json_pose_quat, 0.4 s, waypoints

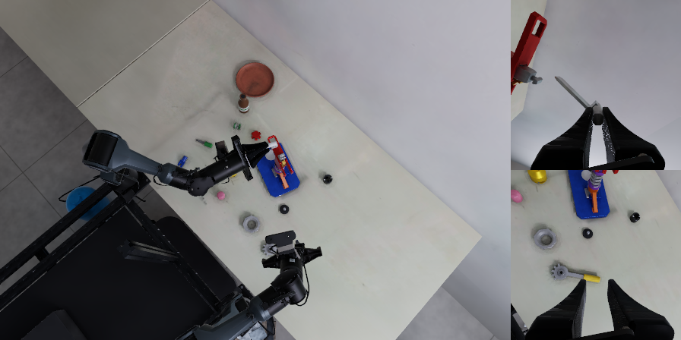R 237 -265 222, 41 29 -87, 83 -52 22, 25. L 365 -9 295, 97 -23 -5, 16 49 86, 12. Camera 105 -255 1337, 18 20 -96, 73 -68 0
{"right": {"position": [0.237, -0.265, 0.222], "rotation": [0.020, -0.832, -0.490, -0.258], "gripper": 0.025}, "left": {"position": [0.365, -0.009, 0.295], "rotation": [0.636, 0.428, 0.583, 0.269], "gripper": 0.012}}

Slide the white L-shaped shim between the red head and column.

{"left": {"position": [0.391, -0.007, 0.277], "rotation": [0.609, 0.352, 0.682, 0.202], "gripper": 0.000}}
